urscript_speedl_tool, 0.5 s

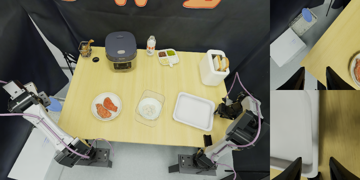R 533 926 346, -23 97 9, 91 25 -34, 39. L -462 695 319, -31 86 41, 81 1 59, 29. Camera 1009, 0 87 49, 100 0 0

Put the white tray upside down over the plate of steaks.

speedl(in_tool([-0.002, -0.001, 0.063, 0.00, 0.00, 0.00]), a=5) # right
rq_move(142) # right
speedl(in_tool([0.000, 0.000, 0.000, 0.00, 0.00, 0.00]), a=5) # left
rq_move(171) # left
